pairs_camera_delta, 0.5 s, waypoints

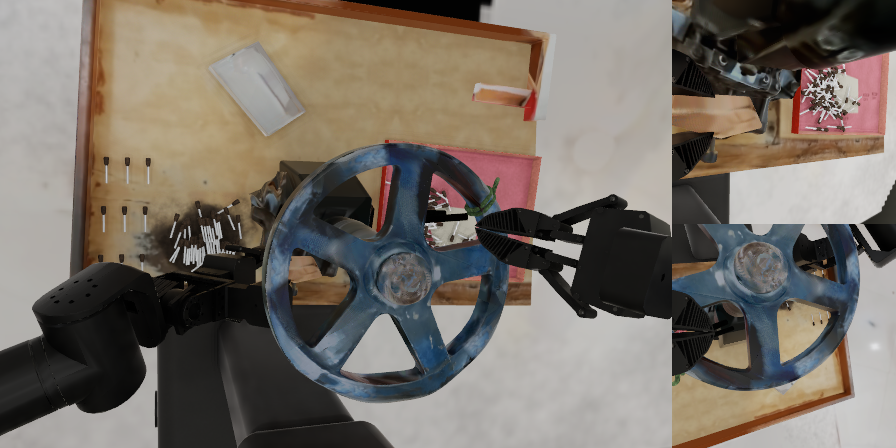R 151 7 528, -66 -20 73, 23 -97 -5, 0. L -85 70 833, 48 -9 87, -4 99 12, 29. Camera 905, 29 13 -95

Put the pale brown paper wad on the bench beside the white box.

R: position x=+0 y=+0 z=+0 | L: position x=-71 y=-23 z=-35 rotation rx=+0.2 ry=-0.1 rz=+0.1 grip=-13
